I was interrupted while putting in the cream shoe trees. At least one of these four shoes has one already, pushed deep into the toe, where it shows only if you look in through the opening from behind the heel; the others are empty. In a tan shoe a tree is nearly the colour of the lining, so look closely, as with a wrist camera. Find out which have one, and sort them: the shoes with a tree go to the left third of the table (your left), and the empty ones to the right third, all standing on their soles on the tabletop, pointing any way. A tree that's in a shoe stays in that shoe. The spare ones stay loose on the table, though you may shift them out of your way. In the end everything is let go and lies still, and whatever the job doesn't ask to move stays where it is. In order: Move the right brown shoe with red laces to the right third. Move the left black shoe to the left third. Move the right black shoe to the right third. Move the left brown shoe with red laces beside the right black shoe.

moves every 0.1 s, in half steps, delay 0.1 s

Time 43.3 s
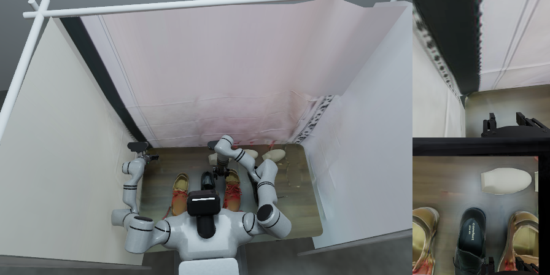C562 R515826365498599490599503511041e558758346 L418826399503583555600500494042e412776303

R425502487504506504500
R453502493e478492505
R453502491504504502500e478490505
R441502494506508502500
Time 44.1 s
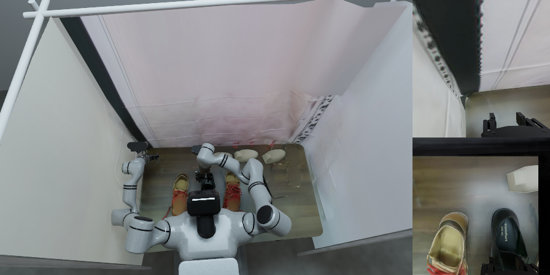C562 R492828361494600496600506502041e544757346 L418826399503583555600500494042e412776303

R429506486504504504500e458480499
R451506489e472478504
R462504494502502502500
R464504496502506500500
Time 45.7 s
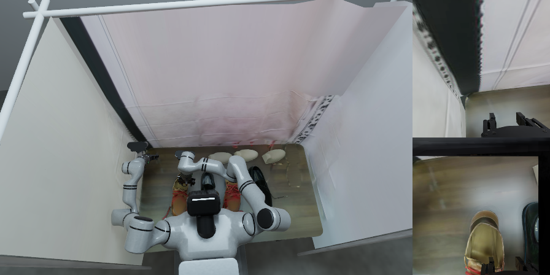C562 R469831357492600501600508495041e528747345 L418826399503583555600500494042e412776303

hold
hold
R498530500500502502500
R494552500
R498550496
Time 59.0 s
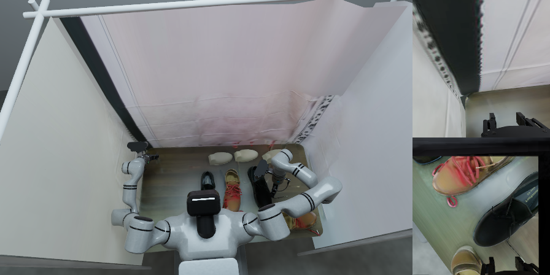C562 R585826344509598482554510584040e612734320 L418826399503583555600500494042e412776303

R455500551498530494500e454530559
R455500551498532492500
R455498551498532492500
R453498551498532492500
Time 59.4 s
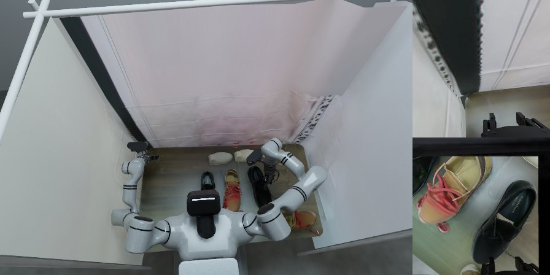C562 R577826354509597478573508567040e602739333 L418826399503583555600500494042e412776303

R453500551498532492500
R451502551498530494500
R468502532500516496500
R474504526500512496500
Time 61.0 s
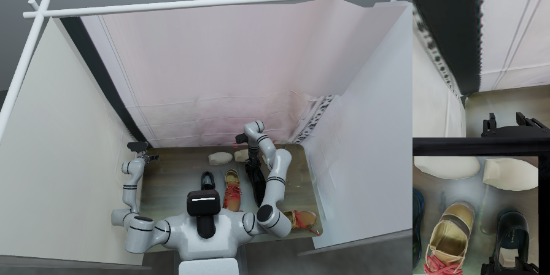C562 R561831374508595470595501530040e573742351 L418826399503583555600500494042e412776303

hold
hold
hold
R504528492
R507556484500500498500
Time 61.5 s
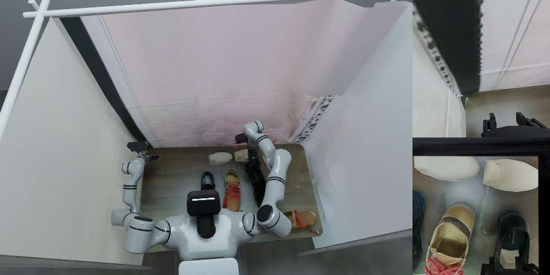C562 R561832374508595471595501530040e573743351 L418826399503583555600500494042e412776303

R507558478
R503548482
R503540486
R503534488
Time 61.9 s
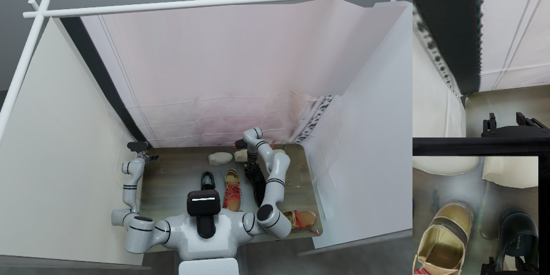C562 R562842371509595471596500530040e573748349 L418826399503583555600500494042e412776303

R503528490
R504524492
R504520492
R502516494
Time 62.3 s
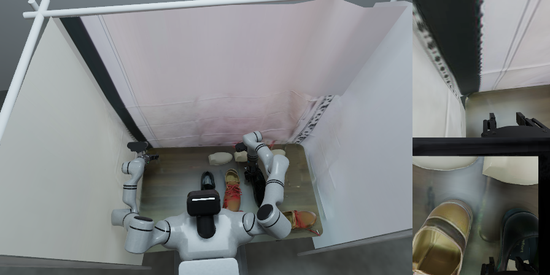C562 R562847369509595471596500530040e573751347 L418826399503583555600500494042e412776303

R504514494
R502514494
R504516494
R502512496
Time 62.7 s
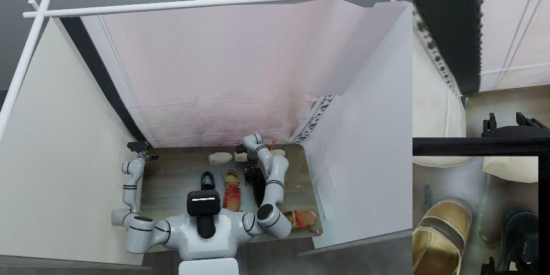C562 R562850368509595471596500530040e573752347 L418826399503583555600500494042e412776303

R502504498
hold
hold
hold
R502500500500500498460
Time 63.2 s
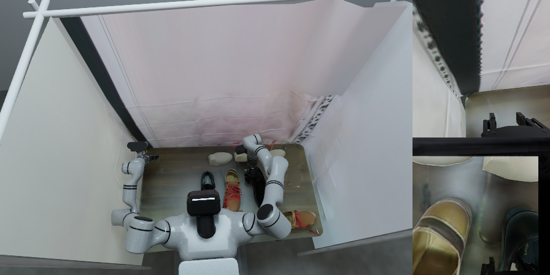C562 R562851368509595471596500530040e572753347 L418826399503583555600500494042e412776303

R502500500500500498460
R500500500500500500473
R498500500500500500493
R498500500500500500493
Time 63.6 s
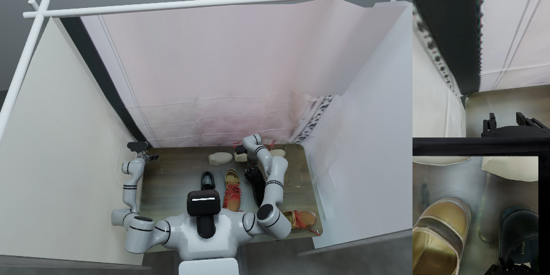C562 R563851368509595471596500530008e572753347 L418826399503583555600500494042e412776303

R498500500500500500493
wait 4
R500480500
R500460500
R506446500
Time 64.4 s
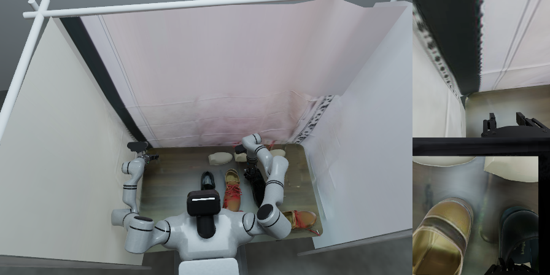C562 R562849368509595471595500530008e573752347 L418826399503583555600500494042e412776303

R510440499
R508464500
R508488502
R506498500
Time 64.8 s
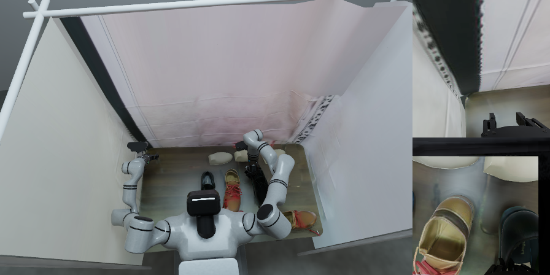C562 R562840368509595471595500530008e577748347 L418826399503583555600500494042e412776303

R506498500
R504498500
R504498500
R504498500
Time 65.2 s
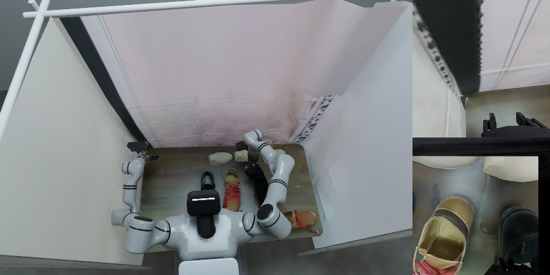C562 R562840368509595471595500530008e577748347 L418826399503583555600500494042e412776303

hold
hold
hold
hold
R494470498500508500493
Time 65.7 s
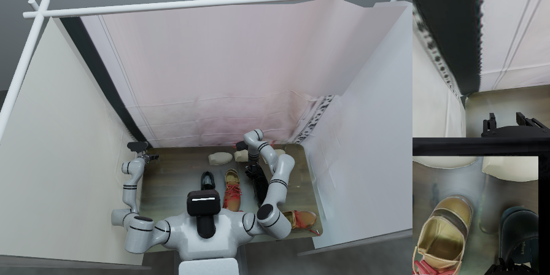C562 R563840368509595471596500530008e578747347 L418826399503583555600500494042e412776303

R490438499500514500493
R480430499500514500493
R472438500500516500493
R462452498500514502493
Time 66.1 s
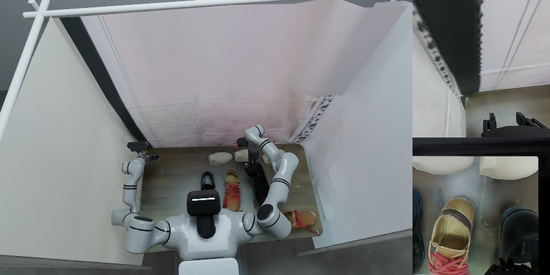C562 R559829367507595470598499519008e580743348 L418826399503583555600500494042e412776303

R460460496500512500493
R456470495500512500493
R452478495500512502493
R439490492500514502493
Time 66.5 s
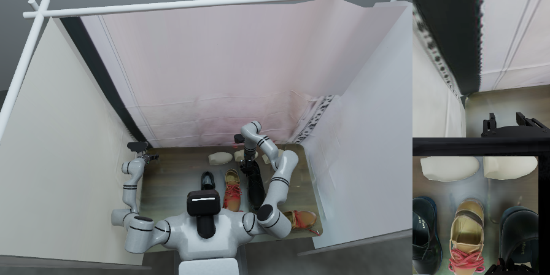C562 R551821366504595469600499509008e578741350 L418826399503583555600500494042e412776303

R427496488500518502493
R443498489500512502493
R443500491500512502493
R433500490500518502493
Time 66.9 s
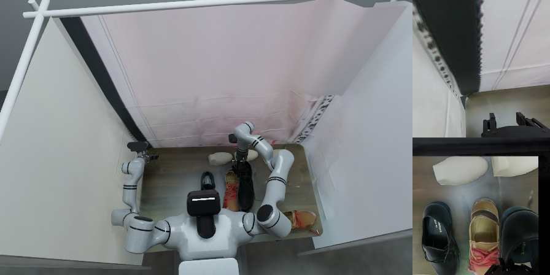C562 R540820364500595469600499496008e574742351 L418826399503583555600500494042e412776303

R419500487500518504493
R449500489500510502493
R451500489500510502493
R437500486500520500493
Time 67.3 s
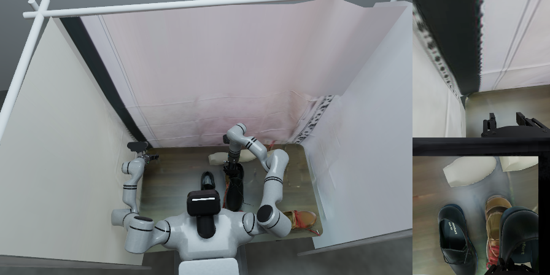C562 R529821363496595470599499484008e569743352 L418826399503583555600500494042e412776303

R419498483500520504493
R449498489498510504493
R451500487498510502493
R437500482500520500493
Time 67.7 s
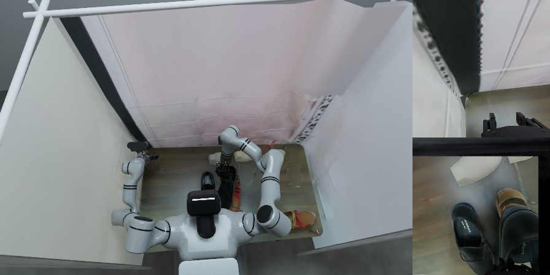C562 R517821360492595470596499471008e564745352 L418826399503583555600500494042e412776303

R420498477500520504493
R453498487500510504493
R453500485500512502493
R437500480500522500493
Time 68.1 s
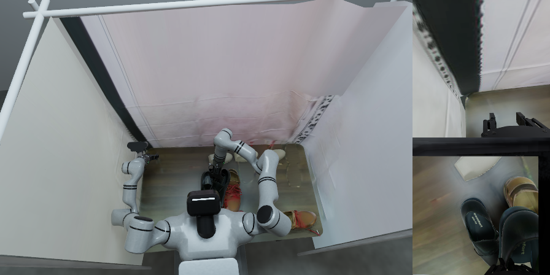C562 R507821357488595472591499459008e559746352 L418826399503583555600500494042e412776303

R420498473500520504493
R451498483500510504493
R451498483500510504493
R439498478500520502493
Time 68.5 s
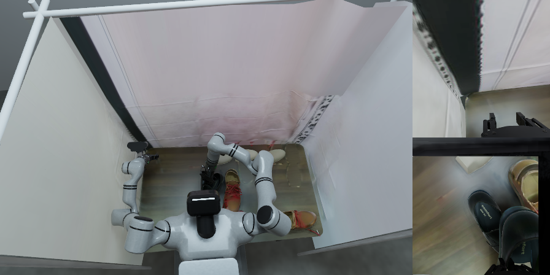C562 R496821354485595474585499447008e554748351 L418826399503583555600500494042e412776303

R422498469500518504493e455518491
R451498479500510502493e469514492
R452498475498510502493
R438498474498518502493
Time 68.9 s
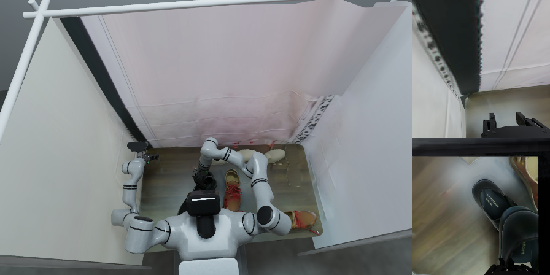C562 R485821350482595477577499436008e548750350 L418826399503583555600500494042e412776303

R422498467500520504493
R451498477500510502493
R452498475500508502493
R440500472500518502493
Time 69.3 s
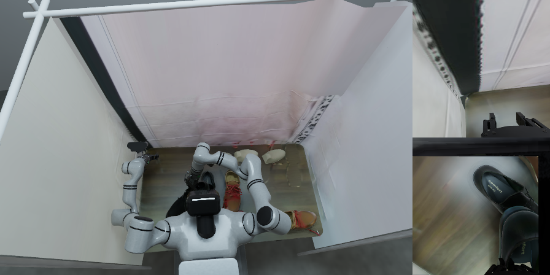C562 R474821345479596479569499427008e541751348 L418826399503583555600500494042e412776303

R426498462500518504493
R454498475500508502493e476484499
R454504475498508502493e476482499
R442506475500518502493
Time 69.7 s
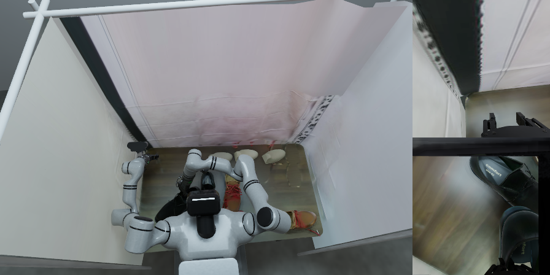C562 R464821340477595482560499420008e535750347 L418826399503583555600500494042e412776303

R446504473500512504493
R467530478498510502493
R475556489500516500493
R481568487500516502493e497518488
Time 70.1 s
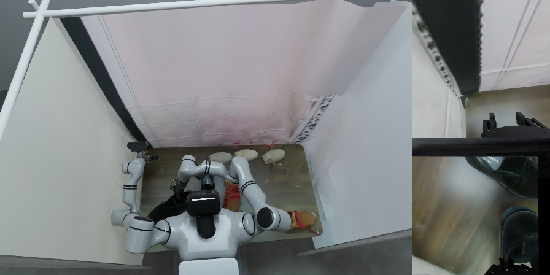C562 R456826337474596485550500414008e530750344 L418826399503583555600500494042e412776303

R483570487498516504493e502516492
R486562493498516502493
R488540493498512502493
R489532489498506502493
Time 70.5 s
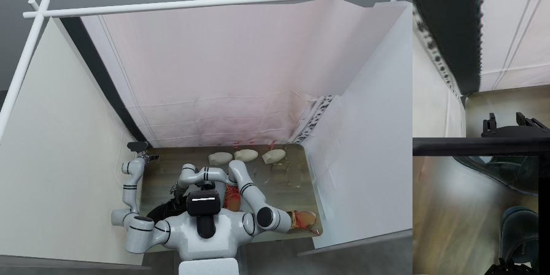C562 R454838337473596488541501409008e530754342 L418826399503583555600500494042e412776303

R492534494498506502493e498502498
R494532494e498496502
R492522496500504504493
R492518498
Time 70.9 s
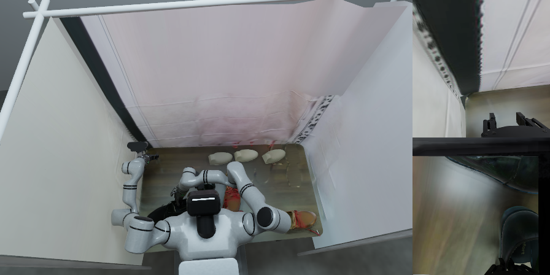C562 R454846336472596489537500407008e529755341 L418826399503583555600500494042e412776303

R494516494498502502493
R492514496e492490502
R494514494498504502493e492486504
R490508499
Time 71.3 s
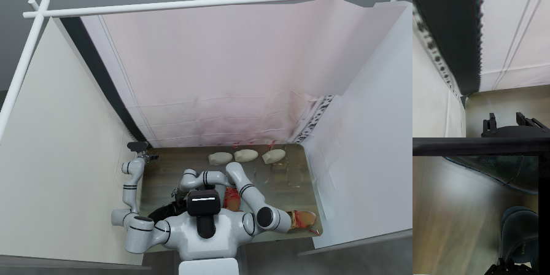C562 R454850335472595489536500407008e529756341 L418826399503583555600500494042e412776303

R492510500
R494508498
R496502496
R494500494
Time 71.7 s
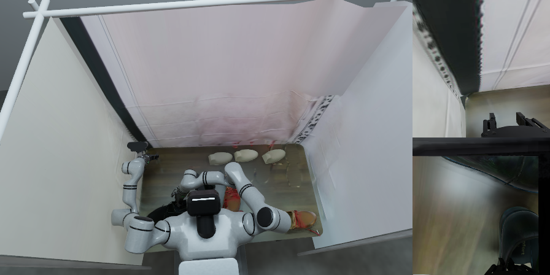C562 R454851336472595490534500406008e528755341 L418826399503583555600500494042e412776303

R494500494
R494500496
R494500496
R496500496
R496500496
R494500496500502502534
R494500496500502502534
R498502498500500500526
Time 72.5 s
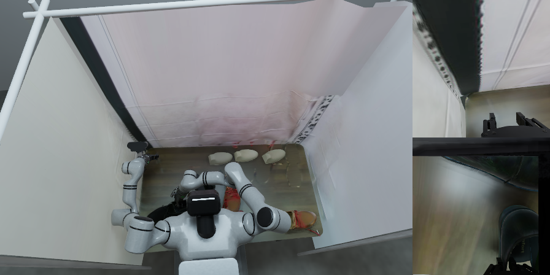C562 R453851336471595490534500406024e528755341 L418826399503583555600500494042e412776303

R502502500500500498508
hold
hold
hold
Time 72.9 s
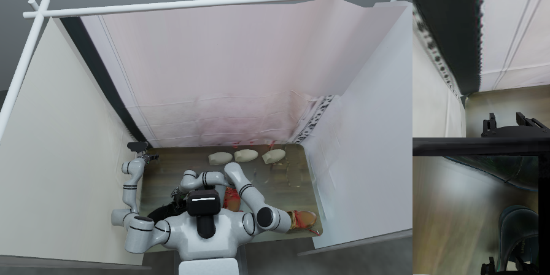C562 R453851335471595490534500406040e528755341 L418826399503583555600500494042e412776303

hold
R510462503
R522426507
R523420519502494500500
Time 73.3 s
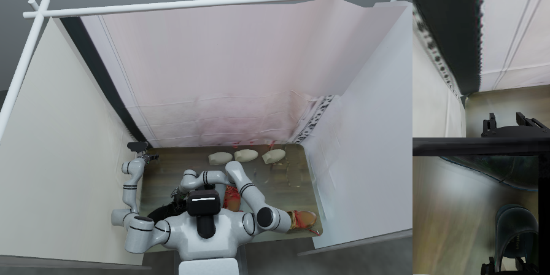C562 R454846334471595489534499406040e530753342 L418826399503583555600500494042e412776303

R519430521504490500500
R521444519504482500500
R527456522504476498500
R538464528506472496500e515462519
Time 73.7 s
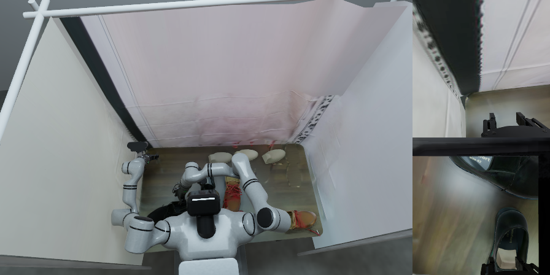C562 R459833337473595488544501410040e534746348 L418826399503583555600500494042e412776303

R542468529506468496500e519464519
R548478533506468496500
R548484535506468498500
R548490535504468496500
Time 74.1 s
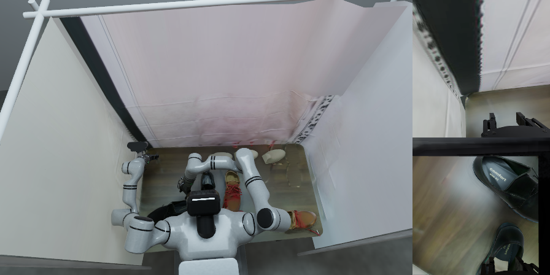C562 R467827343478597486566504425040e538740351 L418826399503583555600500494042e412776303

R548494533504468496500
R546498531504468496500
R546500531504468496500
R546500531506468496500
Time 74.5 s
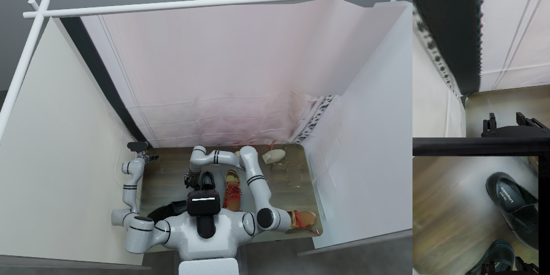C562 R476826348484597484582504443040e541738353 L418826399503583555600500494042e412776303

R548500529506466496500
R550500531504466496500
R550502533504468496500
R552504533506468496500
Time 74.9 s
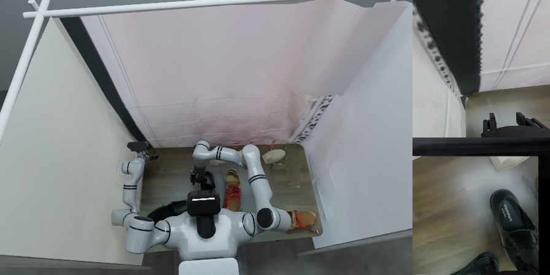C562 R486826355491598485595504471040e543736354 L418826399503583555600500494042e412776303

R554504533506468496500
R550506531504472496500
R544508527504478496500
R535508522504482498500
